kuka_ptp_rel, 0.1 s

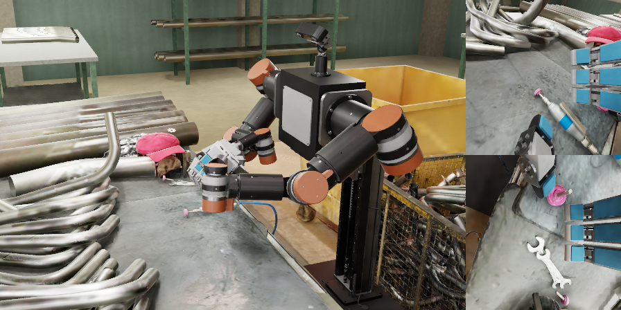R joints 137 -103 -3 90 -30 -82 -117, 378 -56 22, 1 -27 -96, -98 17 -6, 28, tips -99 -64 137, -94 -104 131, -69 -121 128, -44 -137 125. L joints -147 -86 -64 40 -103 -102 -48, 458 120 112, 62 -23 -75, -9 -97 22, 51, tips -103 62 138, -106 127 140, -78 140 137, -49 153 132. Camera 944 1679 823, -32 -88 -34, -94 34 0

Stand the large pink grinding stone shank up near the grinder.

R: GRIP(31.0)
L: GRIP(54.1)
